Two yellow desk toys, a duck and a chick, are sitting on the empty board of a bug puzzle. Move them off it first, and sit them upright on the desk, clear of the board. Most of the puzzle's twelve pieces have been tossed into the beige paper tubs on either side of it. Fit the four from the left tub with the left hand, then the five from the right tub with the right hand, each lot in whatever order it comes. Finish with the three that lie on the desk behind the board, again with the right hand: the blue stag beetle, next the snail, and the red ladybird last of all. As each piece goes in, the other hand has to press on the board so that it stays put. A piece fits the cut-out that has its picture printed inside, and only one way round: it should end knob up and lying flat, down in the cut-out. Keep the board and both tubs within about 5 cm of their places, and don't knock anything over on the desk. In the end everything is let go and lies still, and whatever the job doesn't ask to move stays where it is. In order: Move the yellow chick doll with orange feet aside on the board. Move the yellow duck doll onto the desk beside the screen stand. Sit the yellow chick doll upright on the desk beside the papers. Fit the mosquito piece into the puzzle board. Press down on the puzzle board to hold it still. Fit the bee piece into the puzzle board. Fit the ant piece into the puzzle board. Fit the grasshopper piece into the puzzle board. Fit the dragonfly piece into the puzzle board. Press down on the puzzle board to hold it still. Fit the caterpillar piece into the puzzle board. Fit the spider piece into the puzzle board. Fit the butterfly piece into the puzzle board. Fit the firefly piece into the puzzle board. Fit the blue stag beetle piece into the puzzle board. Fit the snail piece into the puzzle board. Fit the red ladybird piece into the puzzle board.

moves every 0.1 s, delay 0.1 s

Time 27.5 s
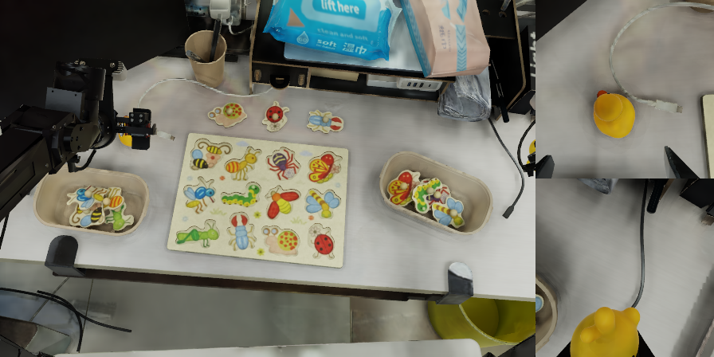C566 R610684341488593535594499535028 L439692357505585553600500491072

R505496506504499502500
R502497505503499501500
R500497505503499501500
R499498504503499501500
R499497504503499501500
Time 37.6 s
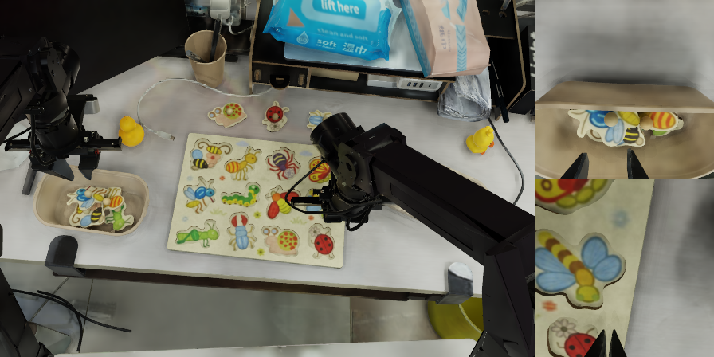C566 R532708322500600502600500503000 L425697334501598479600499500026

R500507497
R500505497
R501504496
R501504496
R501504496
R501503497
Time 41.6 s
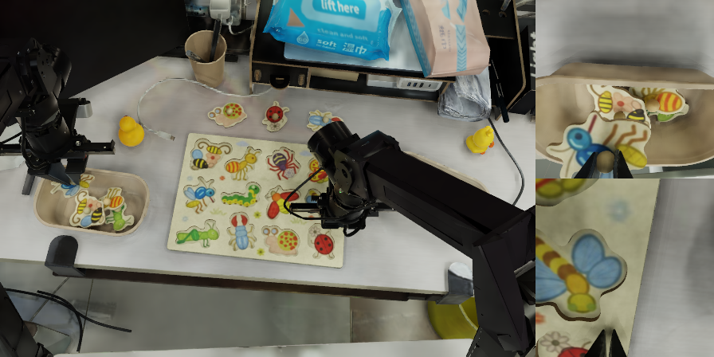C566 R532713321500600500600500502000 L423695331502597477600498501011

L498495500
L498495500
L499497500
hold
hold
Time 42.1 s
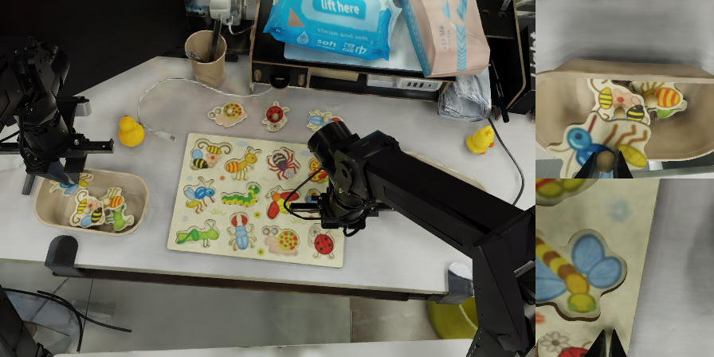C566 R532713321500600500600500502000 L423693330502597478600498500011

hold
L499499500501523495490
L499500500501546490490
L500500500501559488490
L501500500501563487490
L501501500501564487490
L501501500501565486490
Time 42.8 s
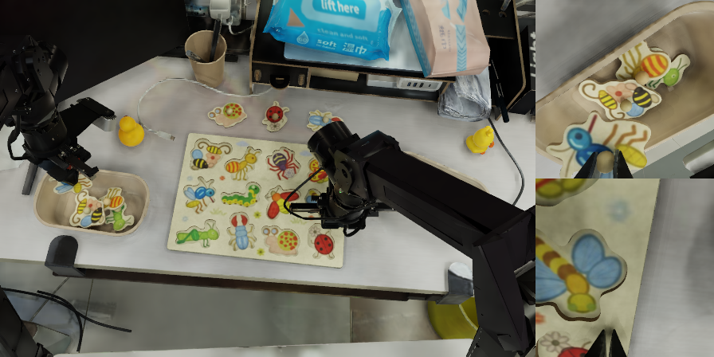C566 R532713321500600500600500502000 L423693331501598478573485433011

L515501501503549489490
L529501502505532492490
L538501504506523494490
L539501505506519494490
L538502504505518494490
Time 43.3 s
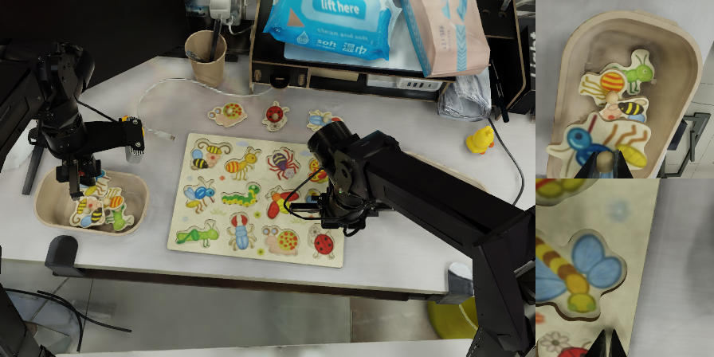C566 R532713321500600500600500502000 L433693331500599483517484403011

L538501504505518494490
L538502504506519495490
L538502504506519495490
L539504504506518495490
L538506503506518496490
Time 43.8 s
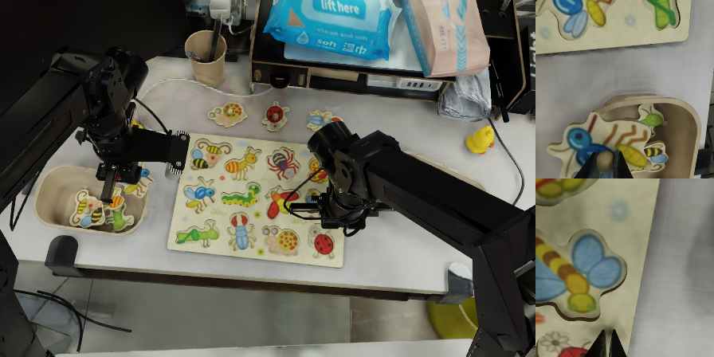C566 R532713321500600500600500502000 L449693332502600492486492401011

L539512503506518496490
L538517504505518497490
L524514504503512498490
R501502499499500499500 L518516503503509498490
R502504498498500499500 L515518503503508499490
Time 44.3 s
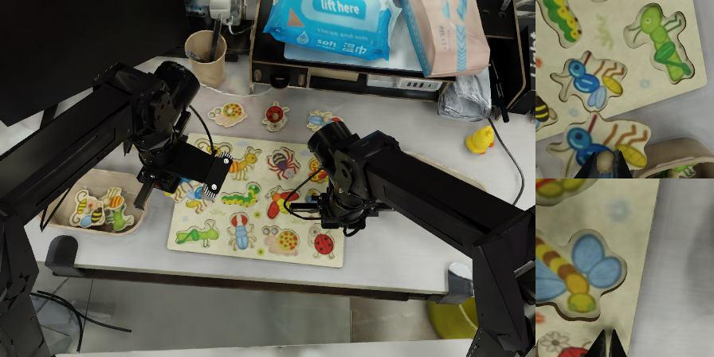C566 R532713321500600500600500502000 L464697333505600498461500408011

R502505497 L517520502503508499490
R502505496498500499500 L515517502502507499490
R502505497 L510512502501504499490
R503507496497500499500 L506511502
R503507495497499498500 L504512501501502499490
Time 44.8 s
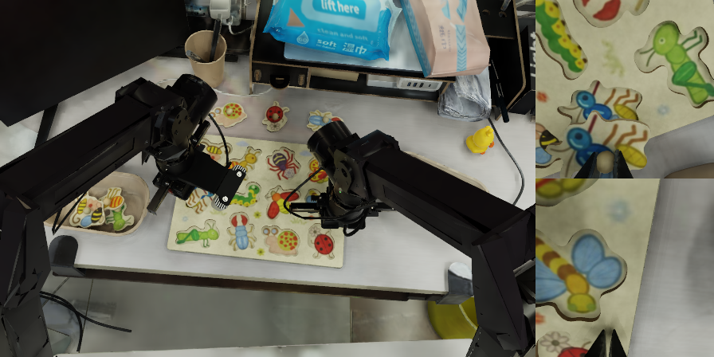C566 R532713321500600500600500501000 L469704334506600501453504412011

R503508494497499498500 L504512500
R504509494497500498500 L504511500
R504509494497500498500 L504511501
R505510493497500498500 L503512500
R505511493496499498500 L504510500
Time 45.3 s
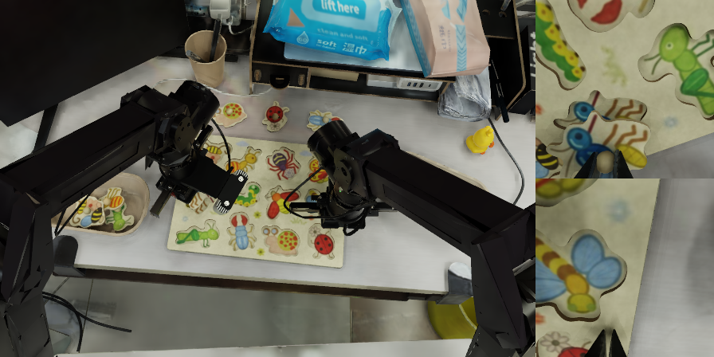C566 R532713321500600499600500501000 L470707334506600502452505413011

R504510493496499498500 L503507500
R504510493497500498500 L503505500
R504510493497500498500 L502504500
R504510493497500498500 L502504499
R504510493497499498500 L502503499
R504510493497499498500 L502503500
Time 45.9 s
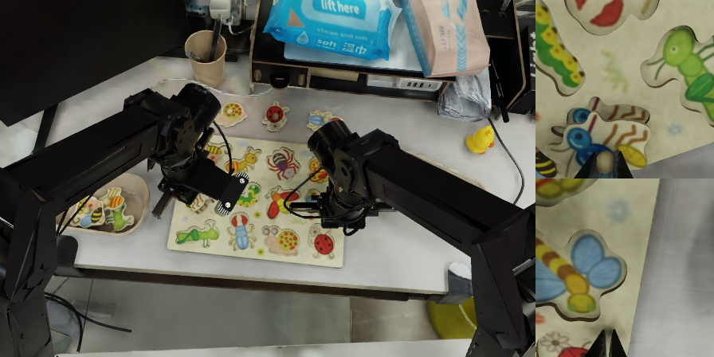C566 R532713321500600499600500501000 L470709334506600502451505413011

R505510493497500498500 L501502500
R505510493496500497500
R505510493496500497500
R505510493497499498500
R505510493497499498500
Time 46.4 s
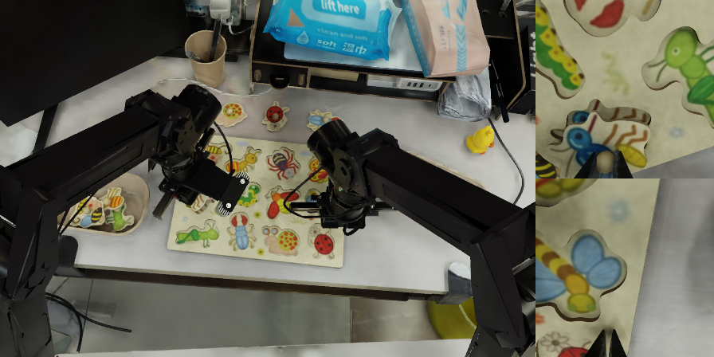C566 R532713321500600499600500501000 L471710334506600502451505413011

R504510493497500498500
R504510493497500498500
R505510493497500498500
R505510493497500498500 L502501499500501500490
R504510493496499497500 L502501499
R504510493496499497500 L502503499
R505510493497500498500 L501505500
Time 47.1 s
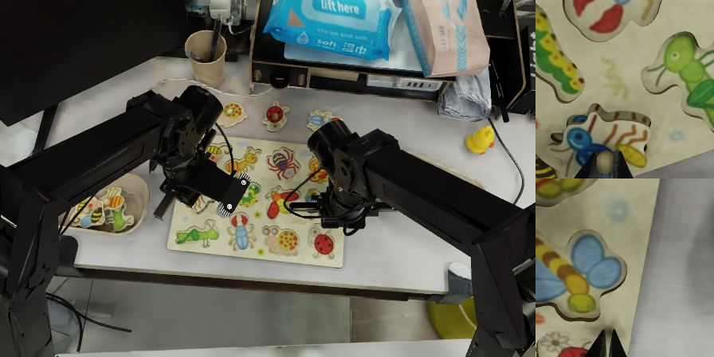C566 R532713321500600499600500501000 L471710333506600502451505413011

R505510493497500498500 L503504499
R505510493497499498500 L505501497
R504510493497499498500 L504500498
R504510493497500498500 L502500498
R505510493497500497500 L502502498500500500509
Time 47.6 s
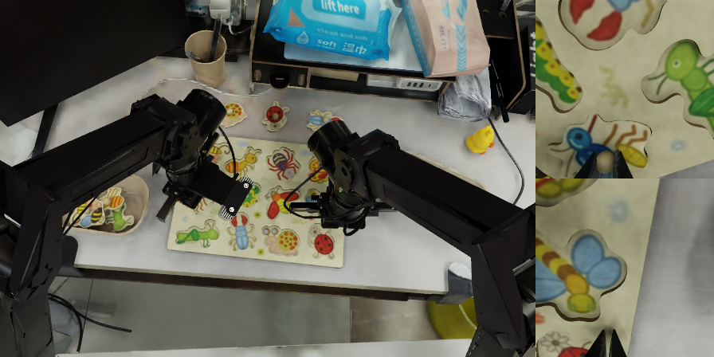C566 R532713321500600499600500501000 L472711333506600502450505413011

R505510493496500497500 L502503499
R505510493496499498500 L501505499
R505510493497499498500 L499507498498500500500
R504510493497500498500 L499506498
R504510493497500498500 L500504498
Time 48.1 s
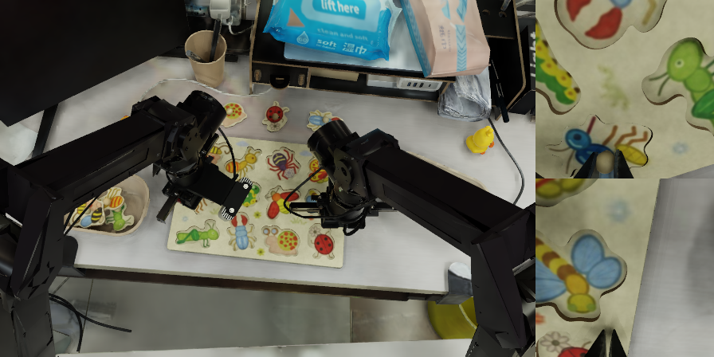C566 R532713321500600499600500501000 L472712333505600502450505413012

R504510493497500498500 L500501499499500500514
R504510493497499498500 L500500500
R505510493497499498500 L500500499500500500496
R505510493497500498500 L499500499499500500490
R505510493496500497500 L500500500500500500495
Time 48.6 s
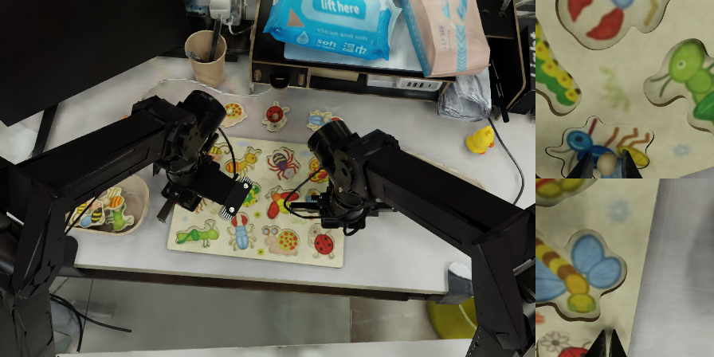C566 R532713321500600500600500501000 L472712333506600502451504413018

R504510493496500497500
R505510493497499498500
R505510493497499498500
R504510493497500498500
R504510493497500498500
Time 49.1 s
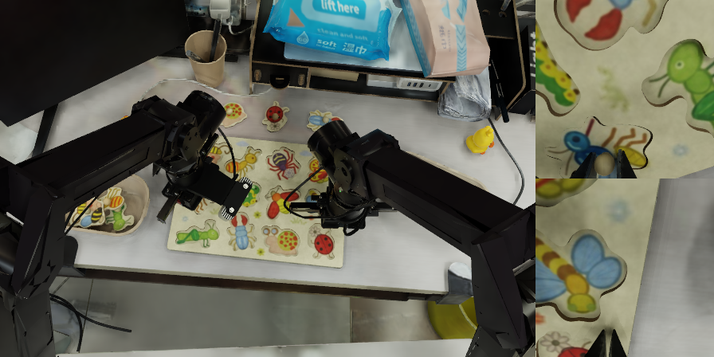C566 R532713321500600499600500501000 L472712333506600502451504413015

R505510493496500497500
R505510493497499497500
R505510493497499498500
R505510493497500498500
R505510493497500498500
R504510493497500498500
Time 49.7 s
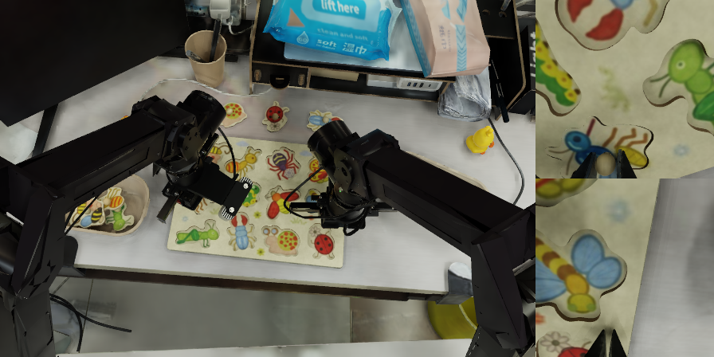C566 R532713321500600499600500501000 L472712333506600502451504413015

R504510493496499497500 L500498500500500500514
R505510493496499497500 L500495500500500500514
R505510493497500498500 L499481499500500500507
R505510493497500498500 L499467499
R504510493497500498500 L499463499
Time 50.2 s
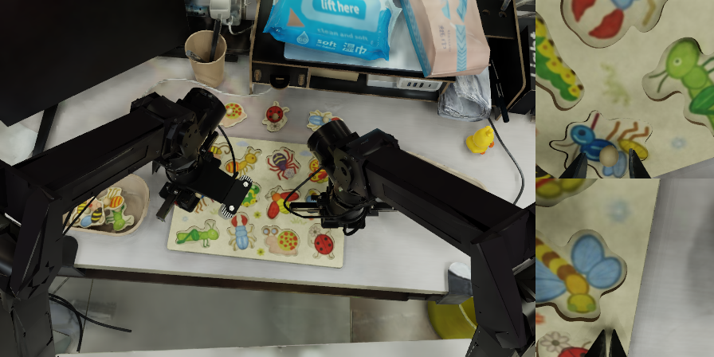C566 R532713321500600499600500501000 L472709334506600502451505413028

R504510493497499498500 L499478498497477500500
R505510493497499498500 L498493496495453500500
R503507495 L498498497494439499500
R502505496499500499500 L499499498495435499500
R501502498 L499499499495434499500
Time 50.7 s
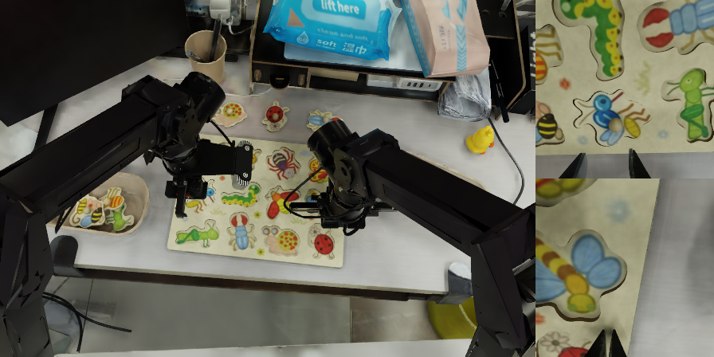C566 R532713321500600499600500501000 L472701334506600502503501400028

R500499500501500500500 L499499500495434499500
L485494497496453498500
L471489493497472497500
L468487493499485497500
L468491493499489496500
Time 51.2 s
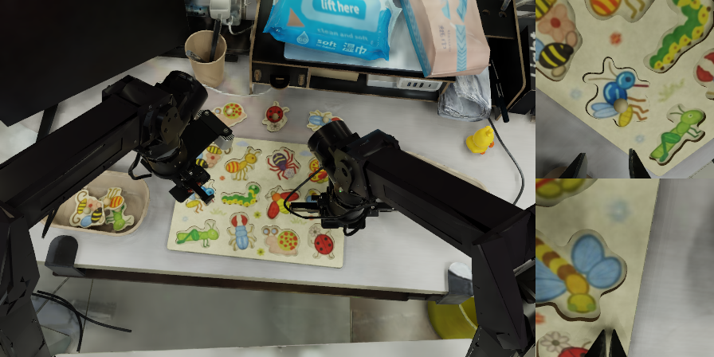C566 R532713321500600500600500501000 L465699332507600501569495428028

L467496491498489496500
L467497493499489496500
L467497494500490496500
L467498492499490495500
L468499493499491496500
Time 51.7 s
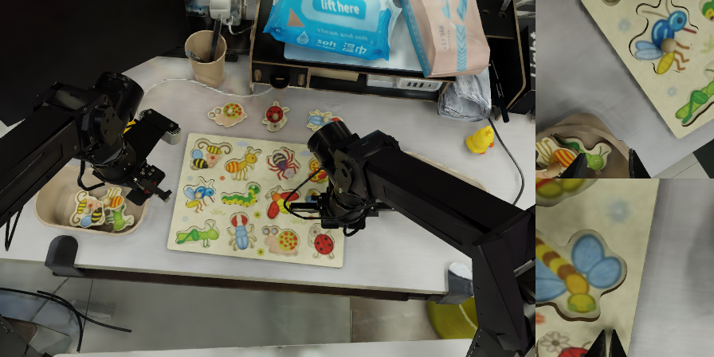C566 R532713321500600500600500501000 L449698329513599500581489442028

L468499493499491496500
L468498492499491495500
L469498493499491496500
L481499495499495497500
L486499494498496497500
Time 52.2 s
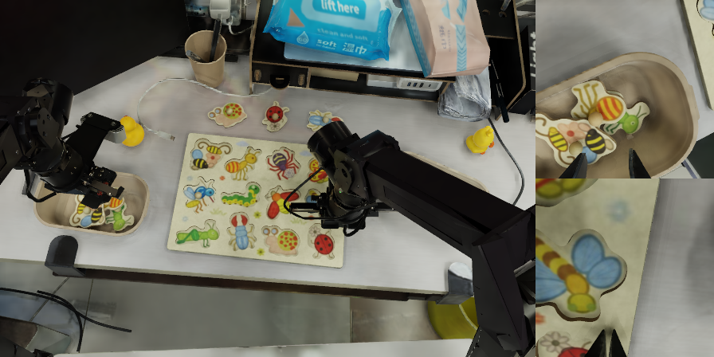C566 R532713321500600500600500501000 L433698326519598501589484457028

L486499494498496497500
L485499494499496498500
L488498495499497498500
L491498496499498498500
L493499496499498498500
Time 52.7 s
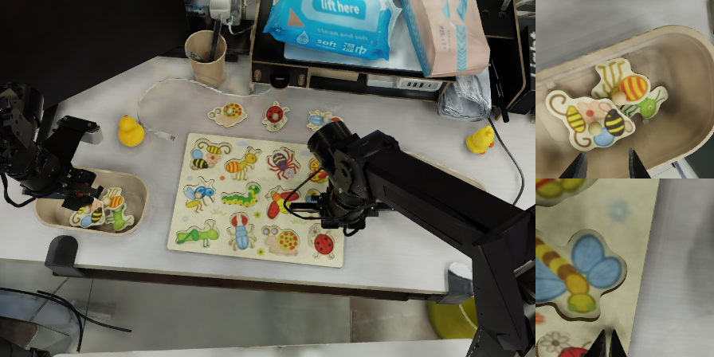C566 R532713321500600500600500501000 L427698325521598500591480463028

L494499497
L494499497499498499500
L493499496499498499500
L494499496
L497499497
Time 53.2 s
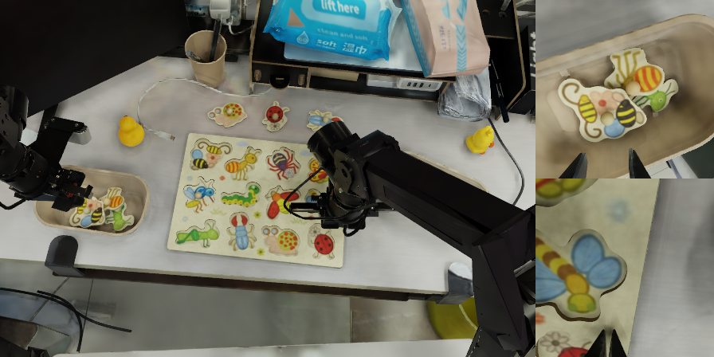C566 R532713321500600500600500501000 L423698324522597500592479466028

L500499498
L501498498
L501498498
L501499498
hold
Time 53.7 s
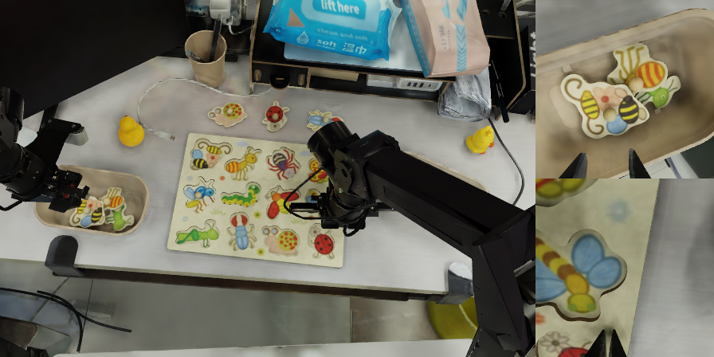C566 R532713321500600500600500501000 L423698324523597500592479466028

hold
hold
L503514500500499499500
L506529502
L505527504
L504521505
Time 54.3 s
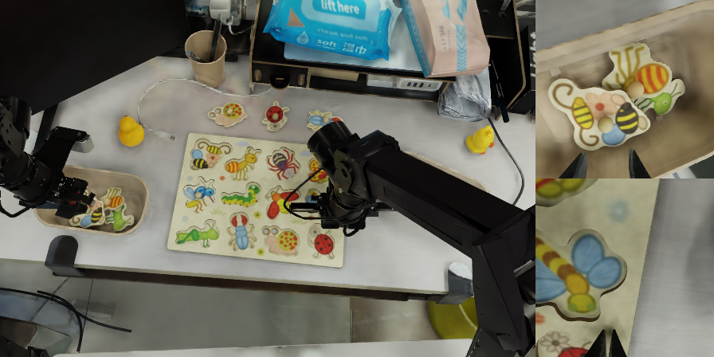C566 R532713321500600500600500501000 L424704323524597499591477466028

L504519504
L503515502
L502508503
L501503503
L501502501
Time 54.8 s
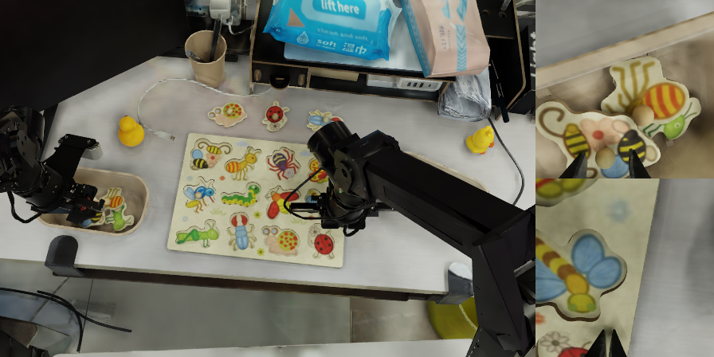C566 R532713321500600500600500501000 L425710324524597500591478466028

L500501501500499500492
L500501501500499500492
L500501501500500500476
L500500501500500500480
L500500501500500500490
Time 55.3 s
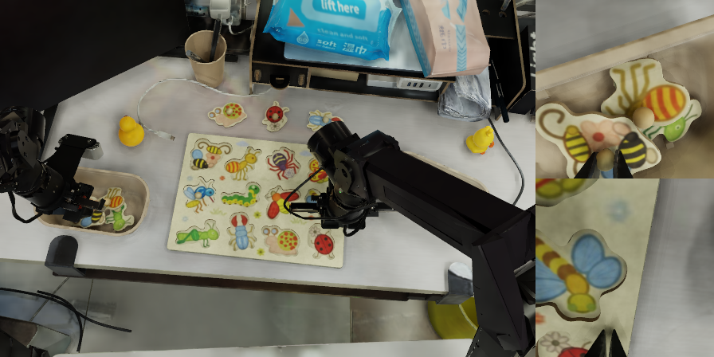C566 R532713321500600500600500501000 L426710324524597500592478467011

L500499501500500500490
L500493504500500500490
L500488506
L500480506
L500474503
L500466501
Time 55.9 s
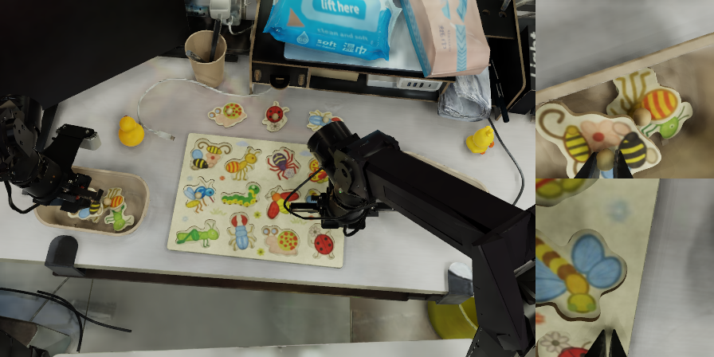C566 R532713321500600500600500501000 L425705326524597501592478467011

L501461498
L501475496
L501490495
L500498497
hold
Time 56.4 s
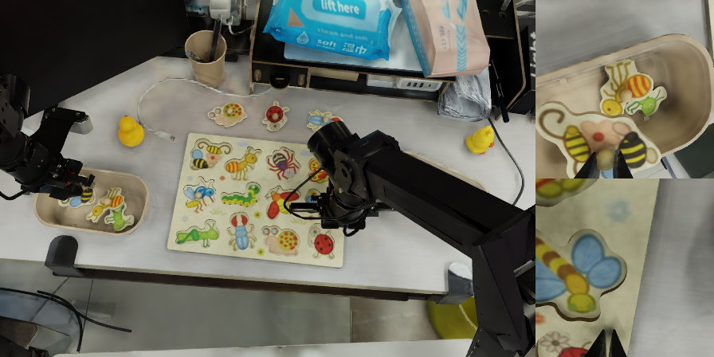C566 R532713321500600500600500501000 L426694326524597500592478467011

hold
hold
L500499500506523501490
L500499500511546502490
L500499500515560502490
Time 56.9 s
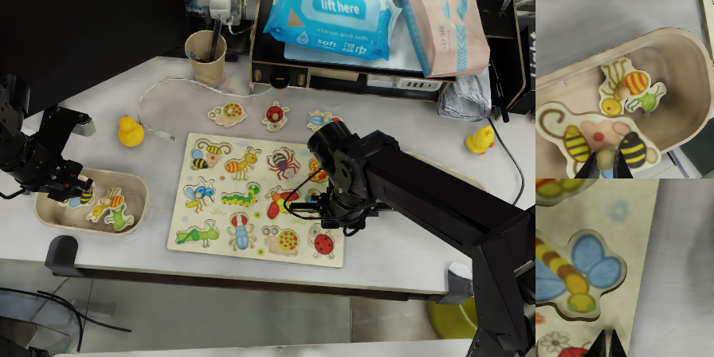C566 R532713321500600500600500501000 L426694326524597500585479452011

L499500500516563502490
L511500507512548504490
L524500515509532505490
L520500514505516504490
L518501514504513505490
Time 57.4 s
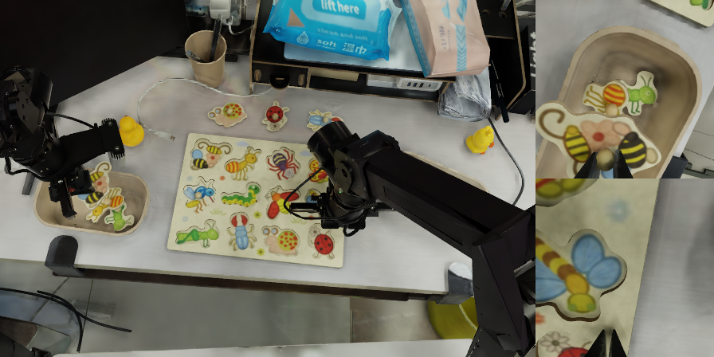C566 R532713321500600500600500501000 L432693329522598501531494405011

L522501517505515506490
L519501513504512504490
L518502514504512505490
L523502518504514506490
L519502514503512505490
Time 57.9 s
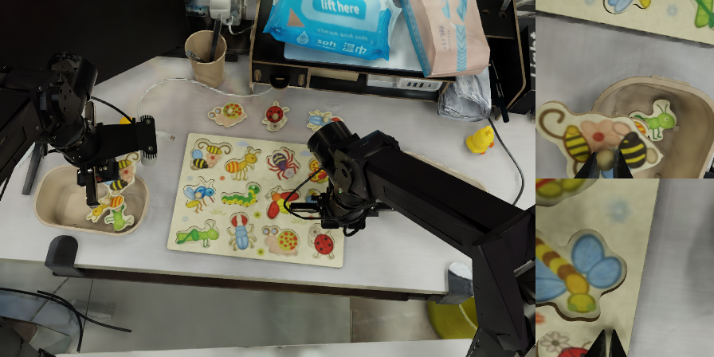C566 R532713321500600500600500501000 L442694335516599503511501401011

L518504514503512505490
L522505517504514506490
L519504513503512505490
L519506514503512505490
L522508518503514506490
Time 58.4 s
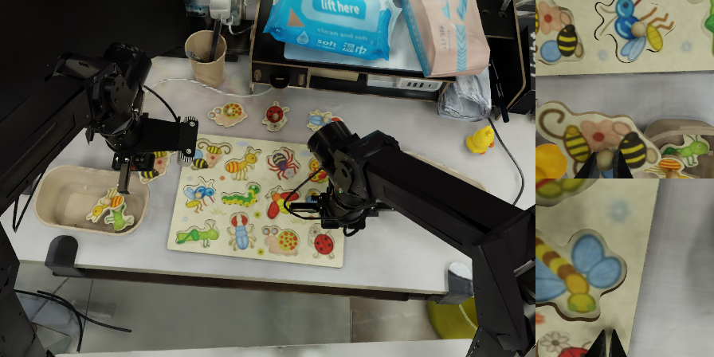C566 R532713321500600500600500501000 L453696342511599505490506401011

L519507513502512505490
L518507513503512505490
L521509517503514506490
L518509513502512506490
R500503499499500500500 L516509510502511505490
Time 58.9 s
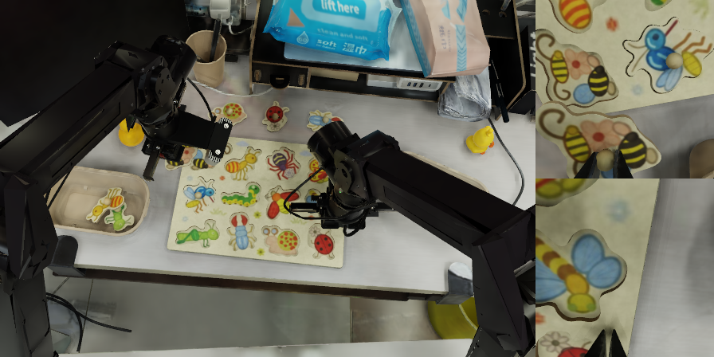C566 R532713321500600500600500501000 L465700348505600507470508405011

R501504498498500499500 L513508511502510505490
R502505497 L514510511502510505490
R502506496 L512509508501509504490
R502506497 L505504505501505503490
R503507496497500499500 L501505504500503502490
